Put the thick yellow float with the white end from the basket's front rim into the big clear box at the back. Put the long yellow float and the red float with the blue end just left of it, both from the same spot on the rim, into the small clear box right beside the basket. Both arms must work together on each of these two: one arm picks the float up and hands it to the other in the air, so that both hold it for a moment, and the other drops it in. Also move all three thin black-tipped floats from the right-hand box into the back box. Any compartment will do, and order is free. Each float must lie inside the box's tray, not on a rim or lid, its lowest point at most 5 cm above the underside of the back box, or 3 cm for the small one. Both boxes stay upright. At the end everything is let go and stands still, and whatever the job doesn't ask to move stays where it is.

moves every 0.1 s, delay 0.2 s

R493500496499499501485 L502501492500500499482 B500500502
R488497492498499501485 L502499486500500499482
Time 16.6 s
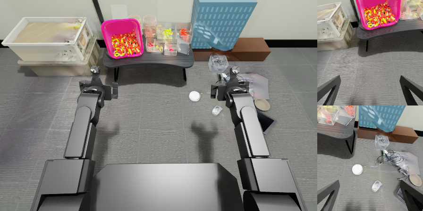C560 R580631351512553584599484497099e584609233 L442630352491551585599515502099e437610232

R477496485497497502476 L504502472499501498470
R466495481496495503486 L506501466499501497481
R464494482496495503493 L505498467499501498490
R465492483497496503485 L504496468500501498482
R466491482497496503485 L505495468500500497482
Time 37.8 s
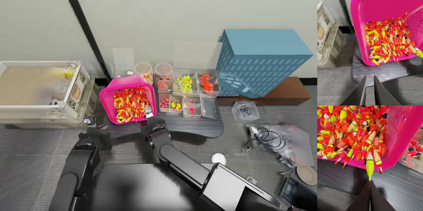C560 R497648317473569567592498539000e572605244 L454630304503559580600500496012e441597188

R530480503496498499500
R530484511496499500500
R532484519496499500500
R534486524497499499500 L504503501499500499500
R533489525498500498500 L507506503499499499500
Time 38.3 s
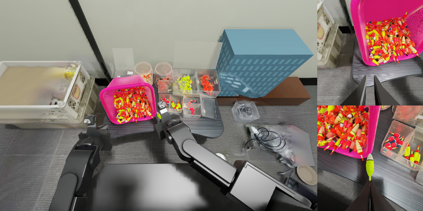C560 R511642316472577557590500544000e587602245 L454630304503559580600500496012e441598188

R532491525497500498500e518490511 L509508503
R521493517 L509508503
R524494518498501499500 L514513506499498499500
R527497517495499499500 L519518510499496500500
R536495526496500497500 L528522511499496498500
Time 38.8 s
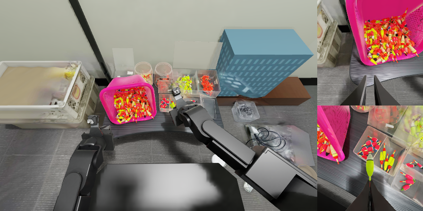C560 R524638325474580553589498546000e597597251 L455631304503560580600500497012e443598188

R529496521498501498500 L522517507498498498500
R525497518498501499500 L519520507498498498500
R526498517495499499500 L521521510499496500500e512507516
R536497524495500497500 L529526512498496498500e515508521
R530494522498502497500 L527519508
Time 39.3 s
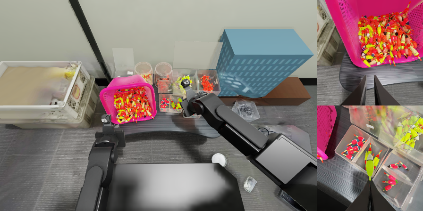C560 R536637333473585545586501550000e604591257 L462639308495560580600501505012e453602194

R524497520498501498500 L521520507497498499500
R519499522496499499500 L521522509498496500500
R527499528495500498500 L530523512498497499500e512507524
R522498535497501498500 L526519508498498499500e502505521
R514502537497502498500 L519515505
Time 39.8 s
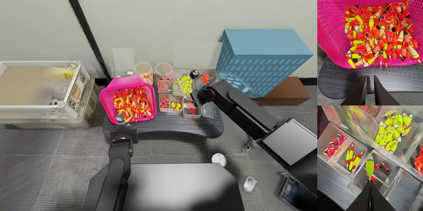C560 R547636343475589539585500553000e608584265 L472648313490561578599500513012e460604201

R505505533496501499500 L508513503498500501500
R493504534496500500500 L504509502
R486506534496499501500 L503504502e489502509
R486507532496499501500 L502501502e486501509
R488513528496500500500 L503501503
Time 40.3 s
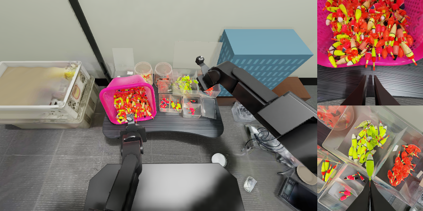C560 R555635361480592535585498552000e605577278 L478653315488563577599500515012e461606207

R489518522497500500500e470494524 L499502502
R488518515497500500500 L499502501
R488518508497501501500 Le488501507
R489515507 Le486501508
R489514505
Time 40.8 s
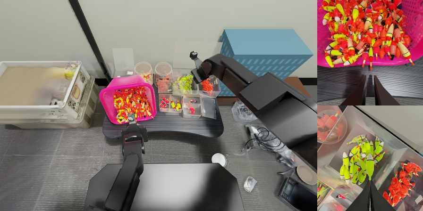C560 R553640373481593532584499554000e595572290 L479653315489563577599500514012e459606208

R486513502
R486511500 L501501498
R487507500 L500501498
R487506501 L502501499e490500505
R486507502 Le490500506
